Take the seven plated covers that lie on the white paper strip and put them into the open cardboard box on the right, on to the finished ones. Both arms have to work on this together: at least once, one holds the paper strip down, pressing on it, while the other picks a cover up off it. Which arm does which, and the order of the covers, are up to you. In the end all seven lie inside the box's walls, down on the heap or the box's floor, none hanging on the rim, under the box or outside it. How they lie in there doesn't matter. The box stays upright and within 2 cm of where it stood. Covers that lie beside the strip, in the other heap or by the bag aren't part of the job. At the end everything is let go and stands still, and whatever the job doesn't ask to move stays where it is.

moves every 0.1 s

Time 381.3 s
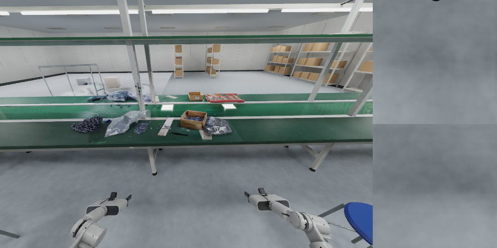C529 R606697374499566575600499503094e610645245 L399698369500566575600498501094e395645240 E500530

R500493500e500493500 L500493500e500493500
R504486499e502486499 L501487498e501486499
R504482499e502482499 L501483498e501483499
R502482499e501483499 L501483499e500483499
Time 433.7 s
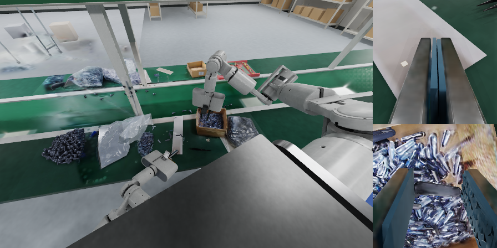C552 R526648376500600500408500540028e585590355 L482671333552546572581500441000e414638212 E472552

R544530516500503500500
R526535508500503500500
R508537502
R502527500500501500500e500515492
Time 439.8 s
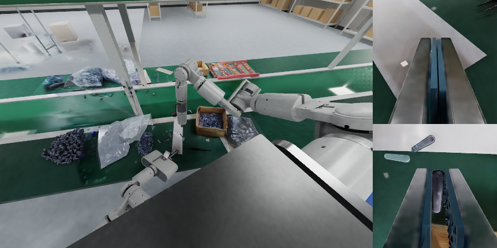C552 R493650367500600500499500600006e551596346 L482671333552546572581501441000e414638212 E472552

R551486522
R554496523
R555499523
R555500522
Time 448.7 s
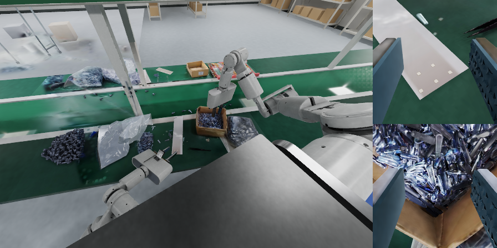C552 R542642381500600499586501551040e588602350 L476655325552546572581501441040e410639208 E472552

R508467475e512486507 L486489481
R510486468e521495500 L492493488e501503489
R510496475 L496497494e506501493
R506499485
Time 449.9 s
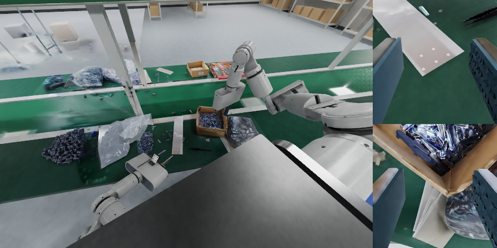C552 R546636369500600499586501552040e594598351 L473654320552547572581501441040e409640203 E472552

hold
hold
hold
hold
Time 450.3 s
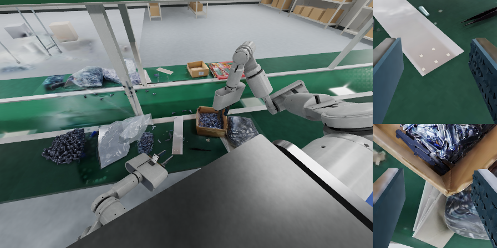C552 R547636369500600499586501552040e594598351 L473654320552547572581501441040e409640203 E472552

hold
hold
hold
hold
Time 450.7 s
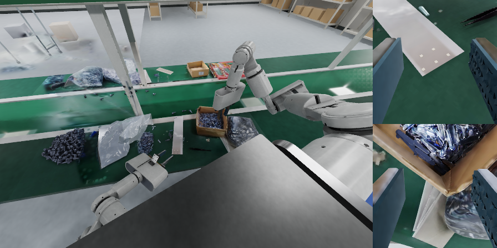C552 R546636369500600499586501552040e595598351 L473654320552547572581501441040e409640203 E472552

done
